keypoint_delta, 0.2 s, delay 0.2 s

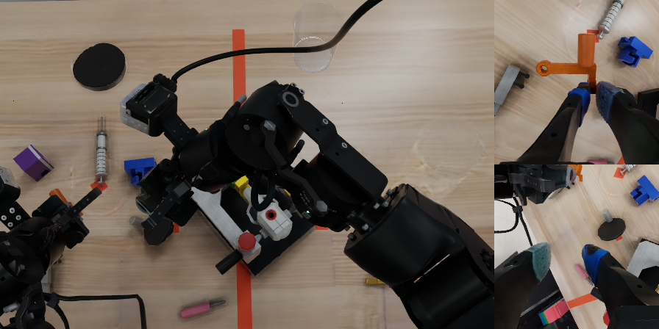R -105 611 158, -62 77 -12, 44 47 76, 28. L -229 719 160, 3 87 49, 76 -34 55, 5. Camera 816, 0 95 30, 100 0 0

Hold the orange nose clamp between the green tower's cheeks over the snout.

R511465519472471512479485511 L510488482506484519512482531
